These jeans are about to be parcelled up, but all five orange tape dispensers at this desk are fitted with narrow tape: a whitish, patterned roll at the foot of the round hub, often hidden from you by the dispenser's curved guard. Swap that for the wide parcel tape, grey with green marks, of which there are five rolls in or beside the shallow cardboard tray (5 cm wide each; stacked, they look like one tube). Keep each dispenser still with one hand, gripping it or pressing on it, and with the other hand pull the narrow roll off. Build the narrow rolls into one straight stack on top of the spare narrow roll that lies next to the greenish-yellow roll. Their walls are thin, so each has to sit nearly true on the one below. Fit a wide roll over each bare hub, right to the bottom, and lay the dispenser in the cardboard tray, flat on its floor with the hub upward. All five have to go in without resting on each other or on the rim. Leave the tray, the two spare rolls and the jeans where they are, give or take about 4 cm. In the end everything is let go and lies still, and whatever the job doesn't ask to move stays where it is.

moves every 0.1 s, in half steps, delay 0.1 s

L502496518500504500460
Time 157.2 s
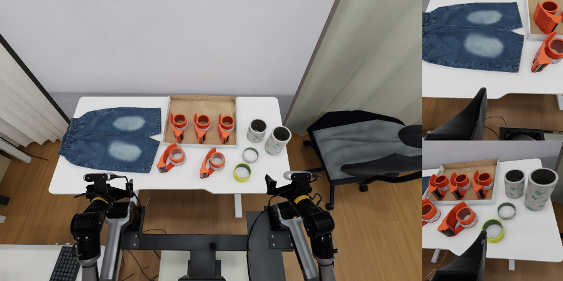C562 R563695317482559579598518509100 L414700312493569572600503507100

L507492534502510501460
L518486573503520503460
L530484605505528504460
L552492632507536505460
L571500643507542505475
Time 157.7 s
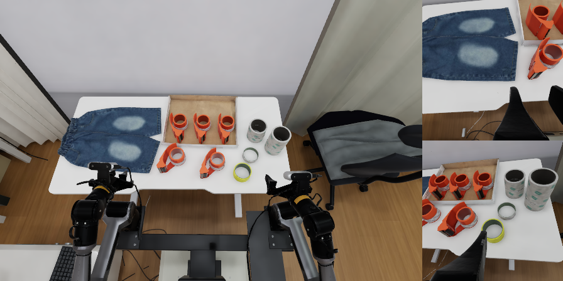C562 R563695317482559579598518509100 L416698321498569572600504499037

L592514638509546503491
L613524629511546500500
R495494509496494494495 L625540607510546497500
R489486517493488491495 L633550591510546497500
R472476541483472481500 L639560568510546497500
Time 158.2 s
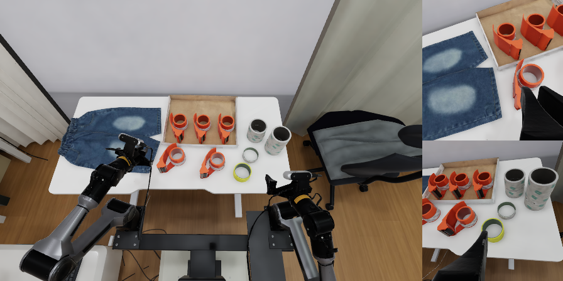C562 R563695317482560578598517509097 L437703349522567571593507464012

R458462561480460473500 L646566549508546495500
R435466591476448466500 L647574524507546492500
R420476609476440461500 L647580505506544489500
R407502619478438462500 L641586481504544489500
R399522619479438465500 L636586465504544489500
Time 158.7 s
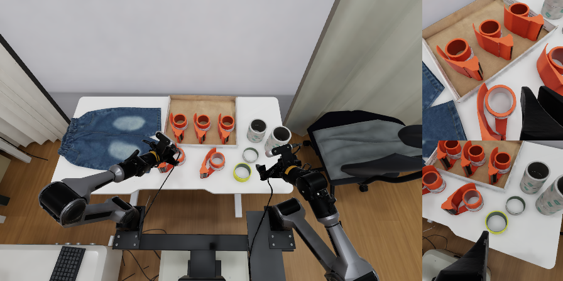C562 R553692331476579557593502537096 L465719355546565561577506436012

R394548608479440469500 L621584448502542488500
R392562597480442473500 L610582438502540488500
R394580585481446476500 L587570438502532490500
R394592574482448479500 L566560441502528490500
R399602561484450479500 L540554459500518494500
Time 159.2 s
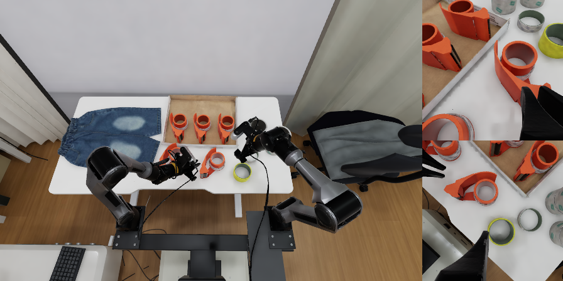C562 R535703349477592532573494568096 L486736346563562547559501419012

R403610550485452482500 L522554476499510496500
R412614536487456484500 L509546486
R418614525488458485500 L505536491
R432598516491466490500 L499526491
R445584510493470491500 L495522492
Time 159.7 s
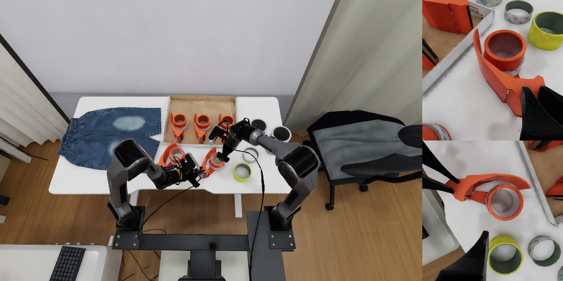C562 R517727358484598512547497588096 L491746342568560542553499415012

R461558507496480494500 L495514492
R470540506497484497500 L494514493
R481520506500490500500 L492514493
R487508506502494501500 L492514493
R490500505 L492514493
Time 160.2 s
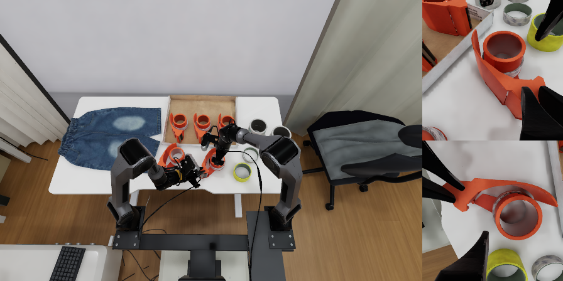C562 R510740358489599504534500594096 L492747342569558542552500415012

R490498505 L492514493
R492498505 L492512493
R492498505 L493512495
R494500504 L495510496
R497500503 L495510496
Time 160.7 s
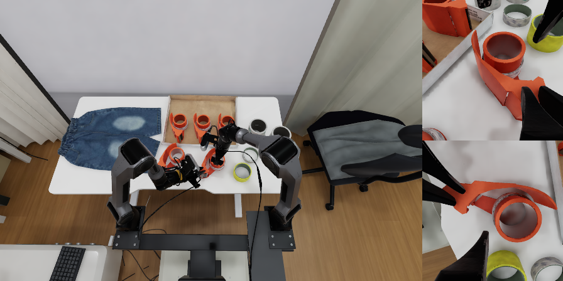C562 R510740359488599505533499594096 L492747342570557543552500415012

L495508496
L495508496
L495508496
L495508496
L495506496
L497506497
L497506497
L496504499
L497504497
L497504497
L498504499
L498504499
L498504499
L498504499
L498504499
L498504499
hold
R496518499
R494534498501500503500 L498504499
R495552496 L498504499
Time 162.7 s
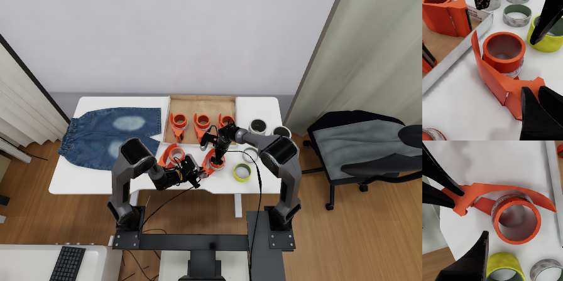C562 R509741359488599506533499595096 L492747342570557543552500415012

R498564493
R501570492
R502564490 L499504497
R503552491 L498504499
R503542492 L498504499
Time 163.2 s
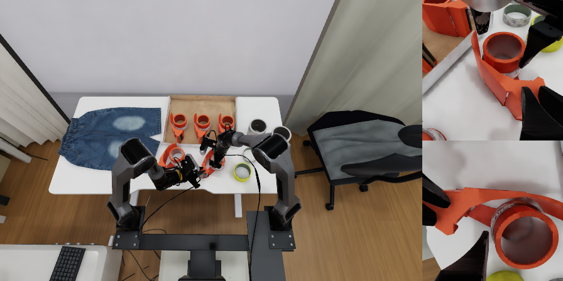C562 R508753360486599506533498594096 L492747342570557543552500415012

R503536492 L498504499
R505532491
R506526489 L498504499
R506522489
R506522489 L498504499
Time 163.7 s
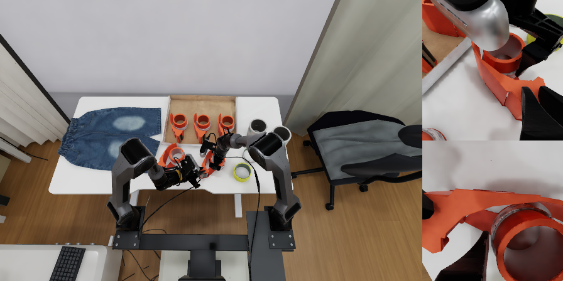C562 R507759360486599507533498595096 L492747342570557543552500415012

R506522489
R506524489 L499504497
R506518489 L499504497
R506512489
R508506490 L498504499
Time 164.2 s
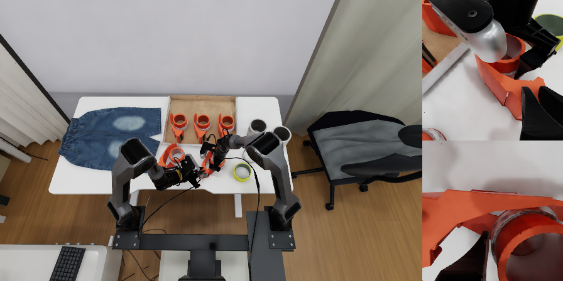C562 R507762360486599507533498595096 L492747342570557543552500415012

R508506490 L498504499
R505504491 L498504499
R504502495 L498504499
hold
L498504499
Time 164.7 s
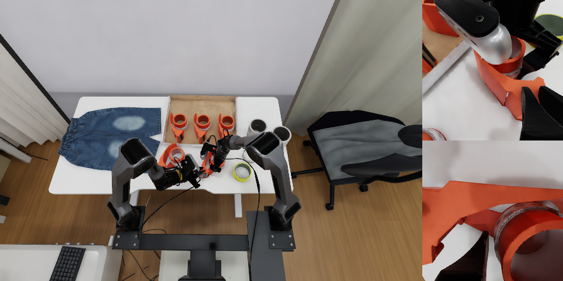C562 R508763359487599506533499595096 L492747342570557543552500415012

L498504499
L499504497
L499504497
hold
L498504499
R500500500500500500467 L498504499
R500500500500500500467 L498504499
R500500500500500500477
R500500500500500500477 L498504499
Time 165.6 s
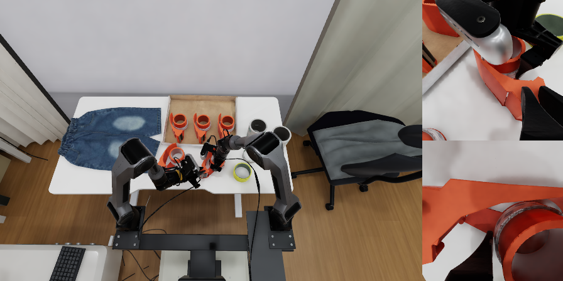C562 R508763358487599506533499595086 L492747342570557543552500415012

R500500500500500500477 L499504497
R500482500 L499504497
R500464500 L498504499
R501444498 L498504499
R501428498 L498504499
R503422499 L498504499
R502420501
R499420502
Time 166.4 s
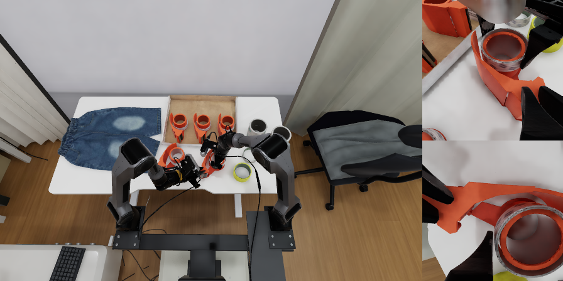C562 R508752358486599506533499595086 L492747342570557543552500415012

R499422502
R512440509499512497490
R522456515499522497490
R544480525499544497490
R562494533499560497490
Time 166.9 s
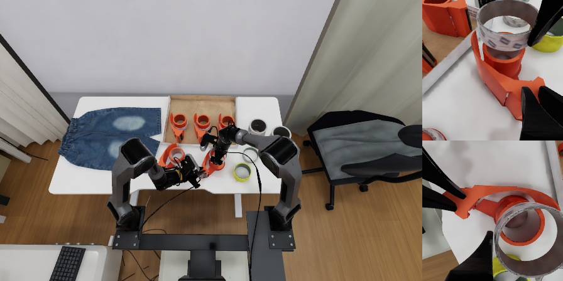C562 R509741359487599506539500592086 L492747342570557543552500415012

R584508539499578496490
R594518539499588496490
R600520536501594498490
R600518535503598499490
R600518530504596501490
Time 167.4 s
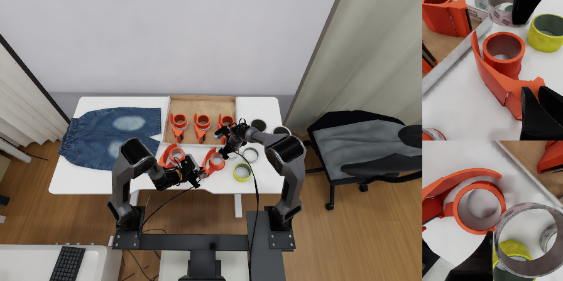C562 R526744364494599509581500558086 L492747342570557543552500415012

R599516526506596502490
R589514520506586502490
R580512514506578502490
R564516513506560502490
R553520511506546502490
